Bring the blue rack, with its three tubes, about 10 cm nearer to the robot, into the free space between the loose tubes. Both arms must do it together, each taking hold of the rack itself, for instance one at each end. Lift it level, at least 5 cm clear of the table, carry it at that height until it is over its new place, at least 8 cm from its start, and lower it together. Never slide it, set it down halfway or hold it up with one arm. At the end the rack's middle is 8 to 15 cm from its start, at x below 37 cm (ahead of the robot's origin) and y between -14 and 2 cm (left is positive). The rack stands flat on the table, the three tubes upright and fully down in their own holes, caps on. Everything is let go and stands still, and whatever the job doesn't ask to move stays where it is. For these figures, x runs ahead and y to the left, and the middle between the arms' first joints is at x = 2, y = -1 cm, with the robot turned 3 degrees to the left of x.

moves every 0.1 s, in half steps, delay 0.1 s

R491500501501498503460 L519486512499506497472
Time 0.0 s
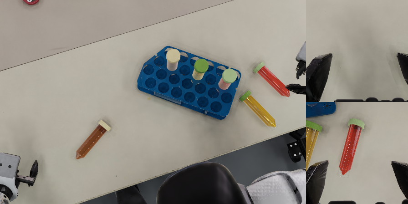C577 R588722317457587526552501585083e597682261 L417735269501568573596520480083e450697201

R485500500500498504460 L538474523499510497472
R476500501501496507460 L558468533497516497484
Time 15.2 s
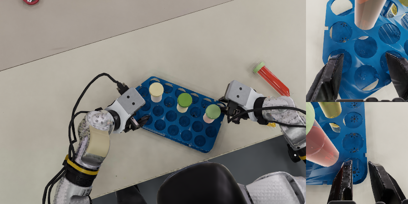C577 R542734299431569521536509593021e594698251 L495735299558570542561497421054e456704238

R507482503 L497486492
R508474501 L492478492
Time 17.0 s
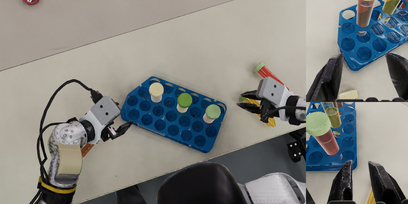C577 R552720299422558525536508593021e597693244 L486720293565560548561497421054e449700228

hold
hold
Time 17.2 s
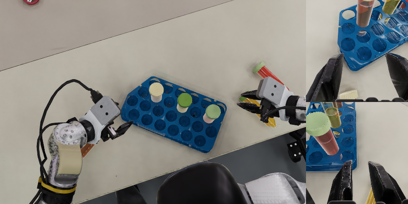C577 R552720299422558525536508593021e597693244 L486720293565560548561497421054e449700228

hold
hold
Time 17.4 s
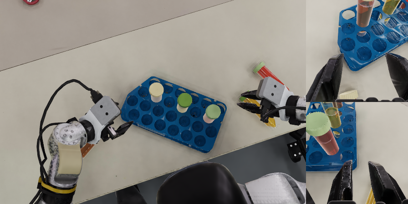C577 R552720299422558525536508593021e597693244 L486720293565560548561498421054e449700228

hold
hold
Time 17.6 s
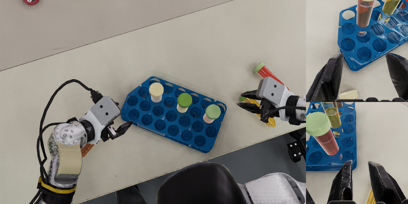C577 R552720299422558525536508593021e597693244 L486720293565560548561498421054e449700228

hold
hold
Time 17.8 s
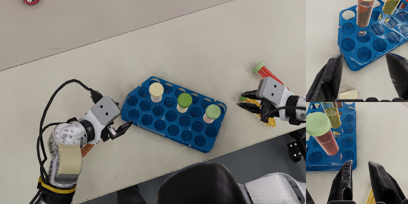C577 R552720299422558525536508593021e597693244 L486720293565560548561498421054e449700228

hold
hold
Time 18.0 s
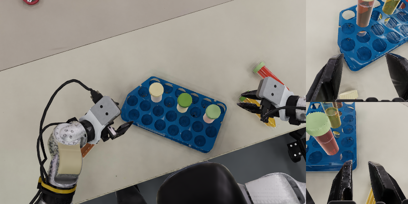C577 R552720299422558525536508593021e597693244 L486720293565560548561498421054e449700228

hold
hold
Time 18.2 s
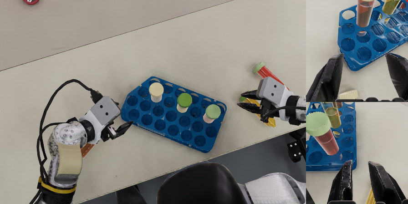C577 R552720299422558525536508593021e597693244 L486720293565560548561498421054e449700228

done
